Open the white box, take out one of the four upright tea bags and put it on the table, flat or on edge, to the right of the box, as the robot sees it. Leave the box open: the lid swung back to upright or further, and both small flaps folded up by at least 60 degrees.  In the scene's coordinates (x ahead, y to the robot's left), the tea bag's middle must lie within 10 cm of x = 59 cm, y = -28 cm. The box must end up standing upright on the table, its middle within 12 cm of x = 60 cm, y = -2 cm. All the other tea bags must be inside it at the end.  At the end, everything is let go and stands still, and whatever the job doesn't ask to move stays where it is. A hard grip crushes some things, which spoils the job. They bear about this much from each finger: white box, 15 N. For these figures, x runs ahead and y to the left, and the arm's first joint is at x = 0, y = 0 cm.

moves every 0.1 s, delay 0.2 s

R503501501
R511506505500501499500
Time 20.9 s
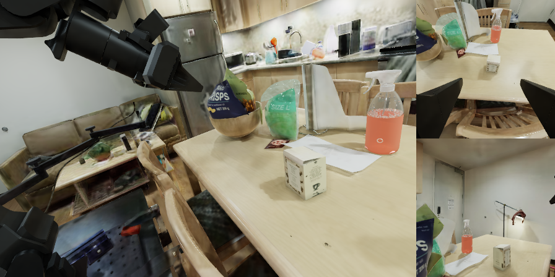C522 R491511350569564535546500411087

R523512509500502499500
R533519513501503499500
R540526516501503498500
R544533518501504497500
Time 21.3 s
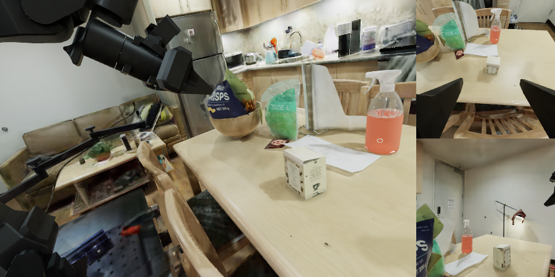C522 R496515352570563534544500410086

R546540517501505497500
R544544516501505497500
R541549515501505497500
R536550513501505497500
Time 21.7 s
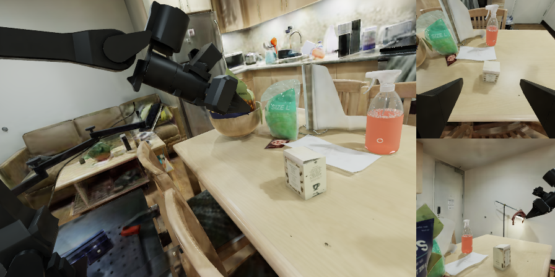C522 R514530359574560531539499408086

R531550511501505497500
R525548507501505497500
R520543504501504498500
R514536503501503498500
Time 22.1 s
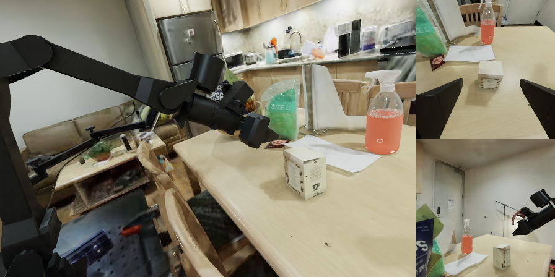C522 R527551363578557526532499405086

R509527502
R505517501
R502506501
hold
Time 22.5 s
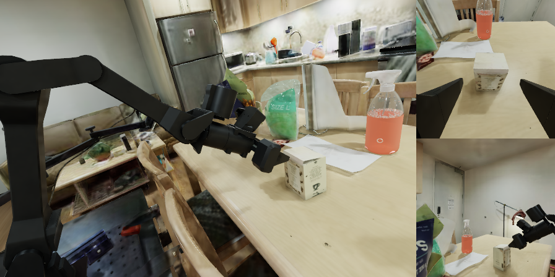C522 R531564364580555523529499404086

hold
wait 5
R502500501
R504500501
R509504501
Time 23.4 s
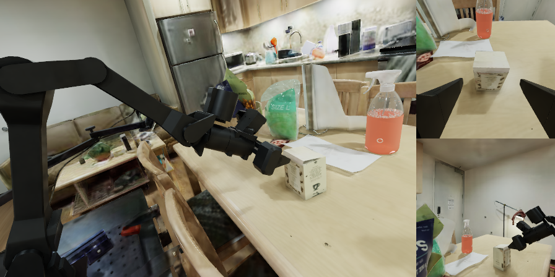C522 R532565364580555523529499404086

R512506502
R509505502
R509506502
R511507502501500499500
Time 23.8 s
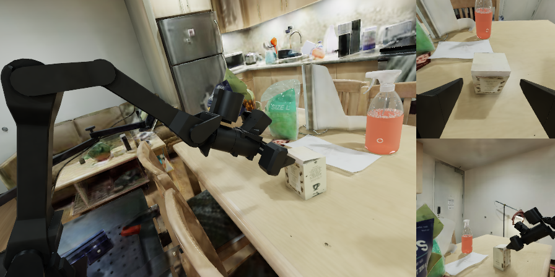C522 R535567365580555523529499404086

R512506503
R508505502
R508503502
R507506503
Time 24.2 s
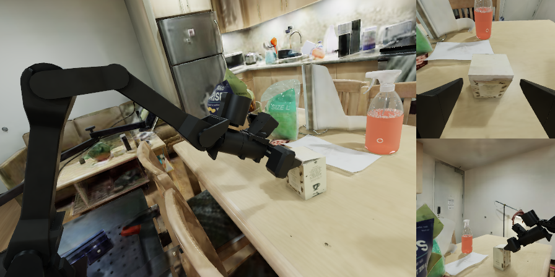C522 R539569365580554524529500404086

R508506502
R507505502
R507504501
R504503501
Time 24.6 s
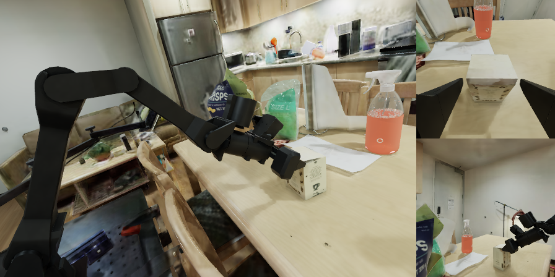C522 R541571366580554524529500404086

R504503501
R504503501
R505503501
R504503501
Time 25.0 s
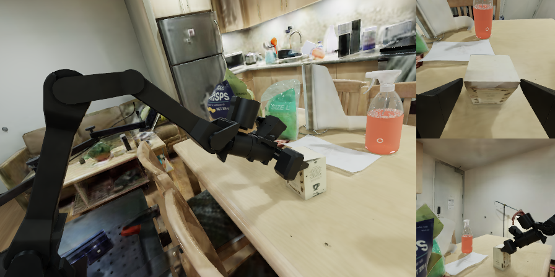C522 R543573367580554524529500404086

R503505501
R504503501
R504502501
R504503501
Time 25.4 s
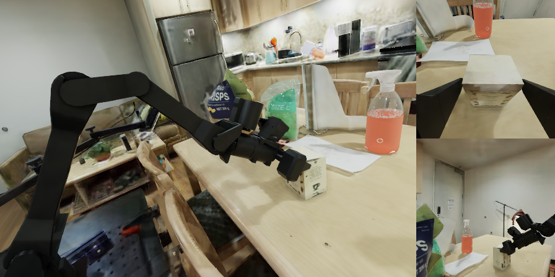C522 R544574367580555524529500404086

R503503501
R503504501
R504504501
R504502501
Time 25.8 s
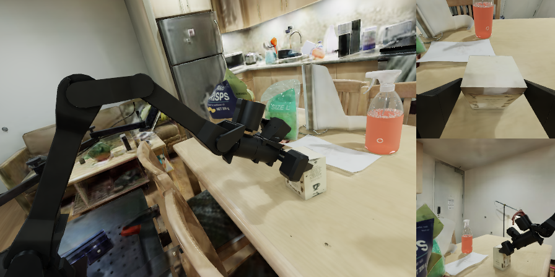C522 R546575368580554524529500404086

R503503499
R502502500500500501495
R502502501500499500495
R501501501500500500495
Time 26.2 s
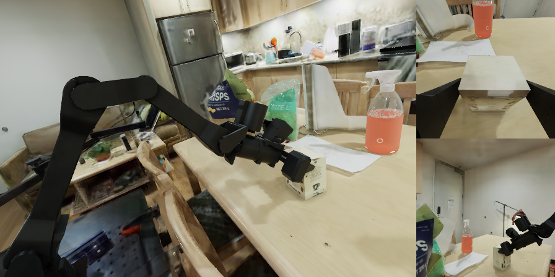C522 R547576368580555524529500404085

R500502499500500500495
R500501499500500500495
hold
hold
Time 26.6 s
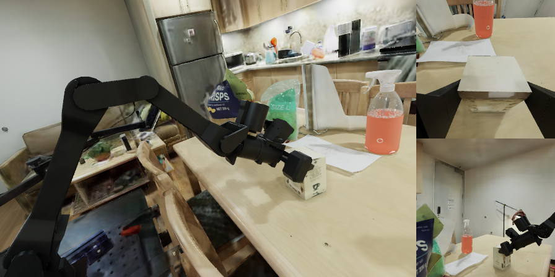C522 R547576368580555525529500404076

hold
R499499499499500501500
R498498498
R494492495499499500500
R489490494
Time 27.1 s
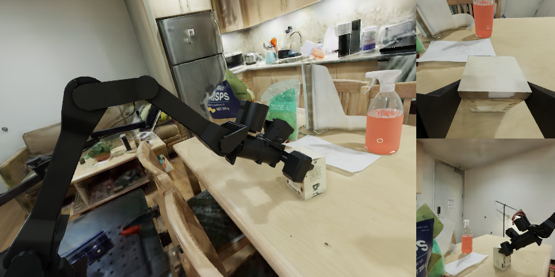C522 R547576368580555524529500404076

R487493494500498500500
R487496494500498500500
R487498494500498500500
R487500494500498500500
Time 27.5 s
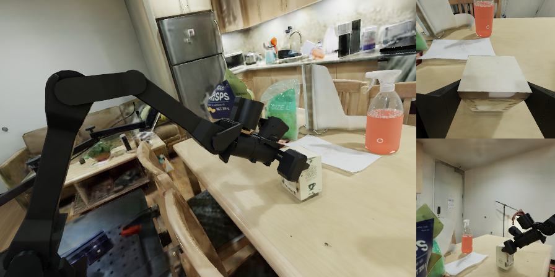C522 R543574366579556525531499405076

R487500494500498499500
R489500495
R490499495500498499500
R490500496
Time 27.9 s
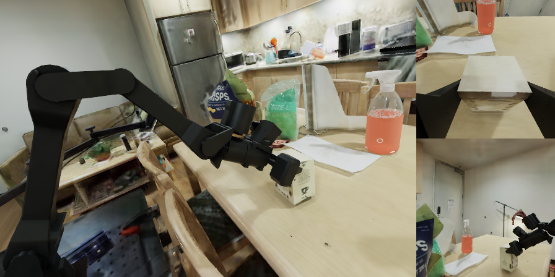C522 R538574364578556528534499406076

R490500495500498500500
R491499496
R492499496
R493500496500499500500
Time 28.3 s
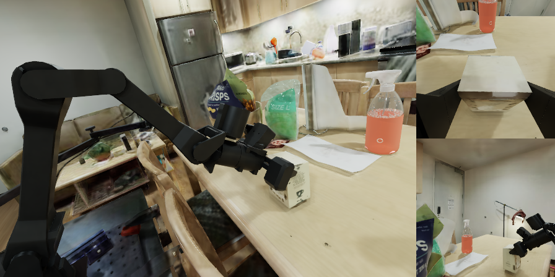C522 R533574362577556529536499407076

R494499496
R495499496500499499500
R496498497
R496500498500499499500
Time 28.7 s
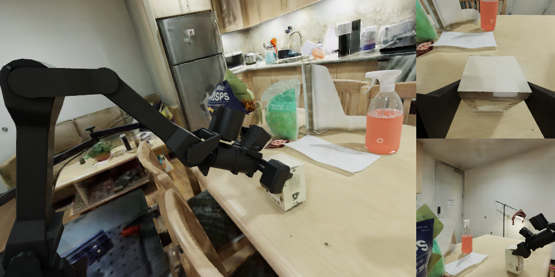C522 R531574360577556531537500407076

R497500498
R496501498
R497501498
R497502498500499500500
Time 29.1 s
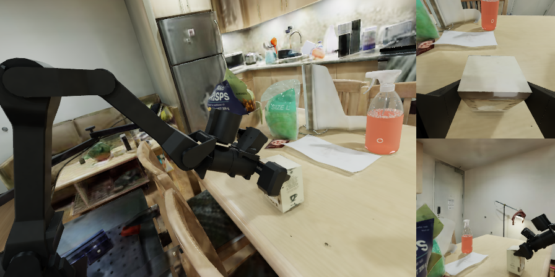C522 R529574360577556531538499408076

R498500498
R497500498
R497501499
R498501499
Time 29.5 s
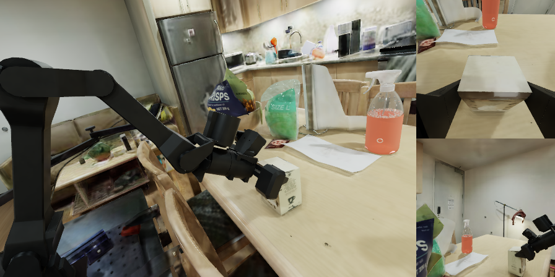C522 R527575359576556532539500408076

R499500499
R499502499
R499503500
R499502500500499500510
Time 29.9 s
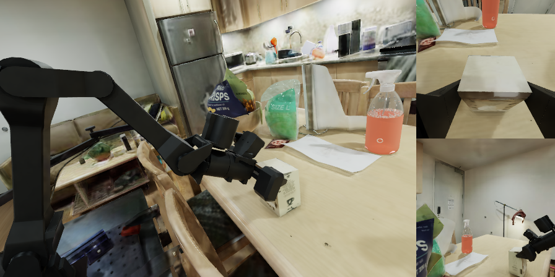C522 R526576359576556532539500408076

R500500500500499500510
R500499500500500499506
hold
hold
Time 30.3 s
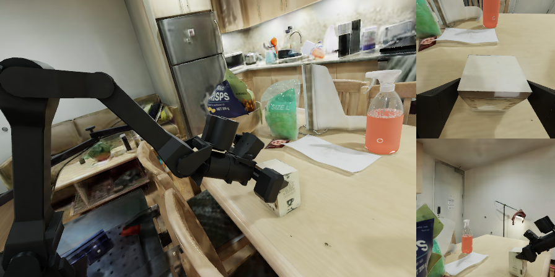C522 R526576358576556533540500408087

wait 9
R500499499
R499498499502500499500
R497494498502500497500
R495492497502500495500
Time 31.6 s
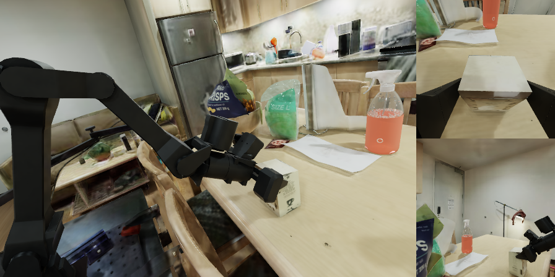C522 R526576358577555533540500408085

R493488497503500494500
R492486496504500493500
R494490496503500495500
R496494498502500496500
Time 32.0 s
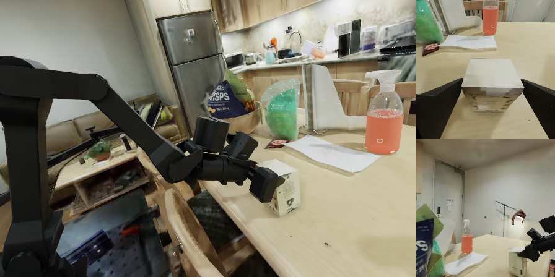C522 R524573357580548535540500408085

R498495499501500498495
R498497500500500499495
R499499500500500499495
R500501499500500500495
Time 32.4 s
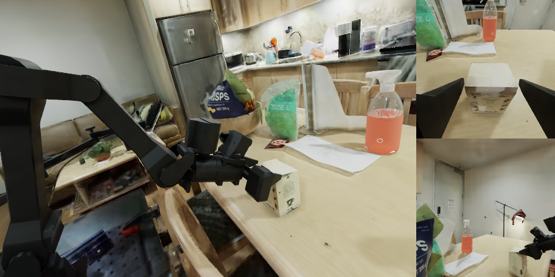C522 R523570357583543536540500408080

R500500500500500500495
R499501501500500501496
hold
hold
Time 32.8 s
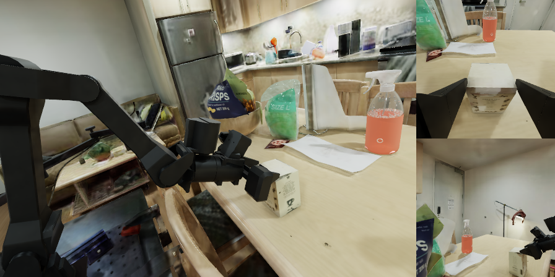C522 R523569357583543536540500408072

hold
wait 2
R500498501498499504500
R501495501496499507500
R502493501494500512500
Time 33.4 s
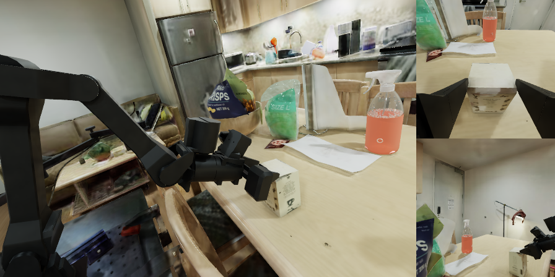C522 R523569357583543536540500408070

R502491501492500516500
R504490502491500519500
R504491502491500519500
R505490503492500519500
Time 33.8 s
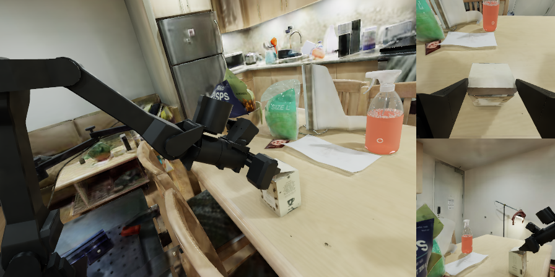C522 R523567357575558533540500408070

R504492502491500520500
R506492503491500519500
R506493503491499519500
R505495503493500516500
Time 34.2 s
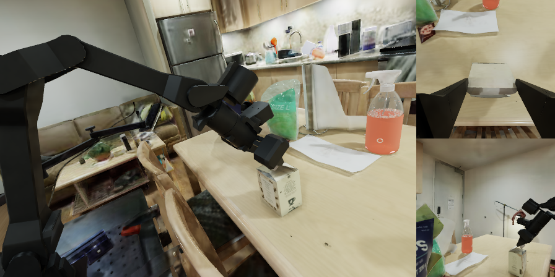C522 R526563358556579524540500408070

R504496503494500513500
R502499501497500507500
hold
R499502500
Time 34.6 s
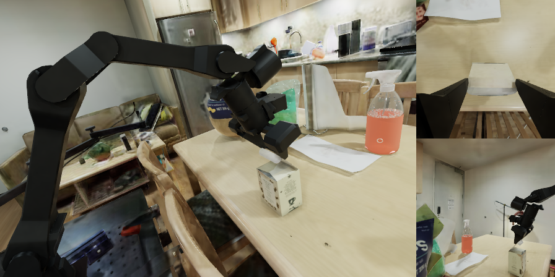C522 R528561359537592515540499408070

hold
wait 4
R500501500500500501517
R501500499500500501517
R499502499500500499510
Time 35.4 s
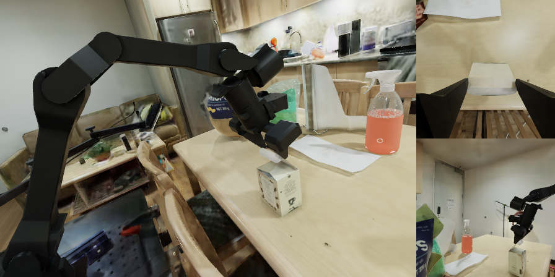C522 R528561359535593514540499408073

R498501500501500497500
R494505497503500493500
R492506495505500490500
R491508495505500489500
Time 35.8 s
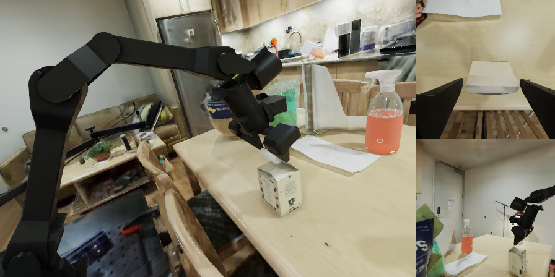C522 R528562359535592515540499408086

R490508495505500489500
R490507496505500489500
R492505496505500491500
R494505497504500492500
